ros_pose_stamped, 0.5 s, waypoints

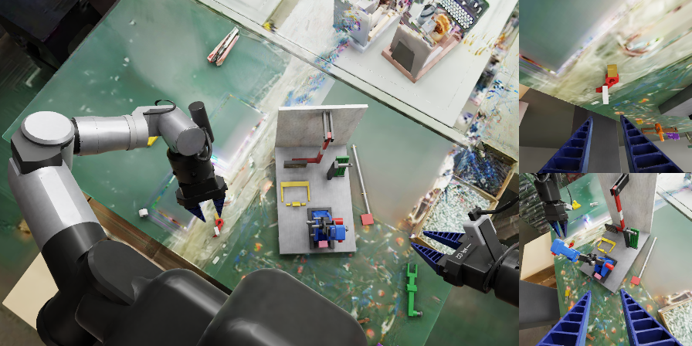R 377 -192 305, 8 77 -63, 91 -32 -28, 40. L 215 231 80, -32 -39 -87, 77 -64 0, 38. Camera 118 25 1130, 24 15 -96, 53 -85 0
right_pose: {position: {x: 0.3767, y: -0.1920, z: 0.3053}, orientation: {x: -0.768, y: -0.474, z: -0.262, w: 0.342}}
right_gripper: {position: 0.0398}
left_pose: {position: {x: 0.2147, y: 0.2313, z: 0.0802}, orientation: {x: 0.873, y: 0.412, z: -0.234, w: 0.113}}
left_gripper: {position: 0.0376}

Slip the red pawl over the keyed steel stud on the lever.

right_pose: {position: {x: 0.3771, y: -0.1922, z: 0.3052}, orientation: {x: -0.768, y: -0.473, z: -0.263, w: 0.342}}
right_gripper: {position: 0.0403}
left_pose: {position: {x: 0.1953, y: 0.2073, z: 0.0316}, orientation: {x: 0.871, y: 0.417, z: -0.234, w: 0.110}}
left_gripper: {position: 0.0371}
